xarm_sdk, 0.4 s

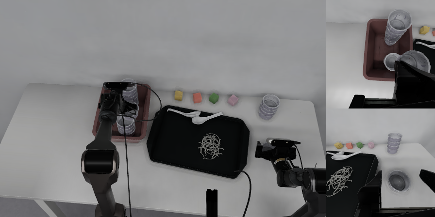R 342 -293 95, 87 1 -49, 1 -100 -2, 99. L 415 323 191, 49 2 -87, 2 -100 -1, 5. Camera -322 98 1237, 58 4 -81, 7 -100 0
right.set_servo_cartesian([341.6, -292.5, 94.9, -178.0, -60.8, -1.3])
right.set_gripper_position(843)
left.set_servo_cartesian([414.5, 323.3, 190.6, -179.1, -29.1, 0.8])
left.set_gripper_position(43)

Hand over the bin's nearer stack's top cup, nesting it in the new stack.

right.set_servo_cartesian([334.1, -241.9, 105.2, -179.3, -59.7, 8.1])
right.set_gripper_position(847)
left.set_servo_cartesian([409.8, 256.5, 191.6, -179.8, -28.8, -12.2])
left.set_gripper_position(0)
